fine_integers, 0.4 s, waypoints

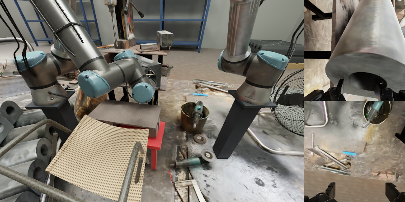R 372 -603 435, 50 -1 -87, 2 100 0, 88. L 100 -2 65, 95 -12 -28, 27 -5 96, 57. Camera -557 5 368, 83 -1 -56, -1 -100 0
37167,-60272,43518,266,26187,-38,8759,10014,-208,6519,14929,12972,9909,5670

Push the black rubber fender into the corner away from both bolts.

37167,-60272,43518,267,26187,-38,8760,10305,-43,6994,14882,12710,10244,5752
